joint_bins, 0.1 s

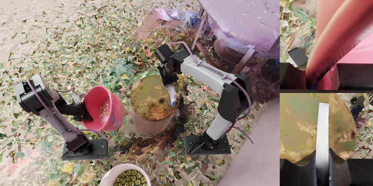R joints 35 100 82 -56 7 20, 294 -115 411, 30 5 -95, 24 -97 2, 18. L joints 34 117 42 -37 38 40, 177 325 228, 11 -68 -73, -1 -73 68, 13. Camera -139 38 1141, 47 -1 -88, -4 -100 0

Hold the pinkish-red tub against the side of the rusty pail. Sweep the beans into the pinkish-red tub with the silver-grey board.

128 128 128 128 128 128 0 128 127 128 128 128 128 0
